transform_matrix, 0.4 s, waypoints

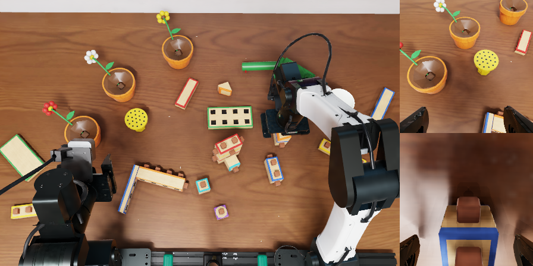R 348 -190 19, 0 0 -100, 8 -100 0, 74. L 209 253 223, 81 1 -58, 1 -100 0, 58. Camera 24 31 901, 34 0 -94, 0 -100 0
right matrix: 0.996 0.084 0.000 0.348 0.084 -0.996 0.005 -0.190 0.000 -0.005 -1.000 0.019; gripper: 0.074
left matrix: 0.581 0.014 0.814 0.209 0.011 -1.000 0.010 0.253 0.814 0.003 -0.581 0.223; gripper: 0.058

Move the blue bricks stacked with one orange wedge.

right matrix: 0.997 0.074 -0.006 0.346 0.074 -0.997 0.008 -0.190 -0.006 -0.008 -1.000 0.018; gripper: 0.075
left matrix: 0.571 0.018 0.821 0.208 0.013 -1.000 0.014 0.254 0.821 0.003 -0.571 0.226; gripper: 0.059
